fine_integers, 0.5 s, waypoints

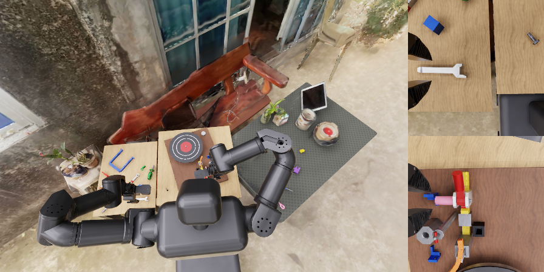R 303 -86 127, 20 8 -98, 95 25 21, 22. L 213 377 69, 1 -1 -100, -100 6 -1, 28. Camera -93 -20 1300, 49 -3 -87, -9 -100 -2
30337,-8633,12690,18460,23914,2751,2153,21331,37663,6912,-21575,22817,-141,2789

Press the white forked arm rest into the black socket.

30334,-8630,12690,18459,23931,2745,2154,21281,37100,5961,-21626,22822,-183,2748
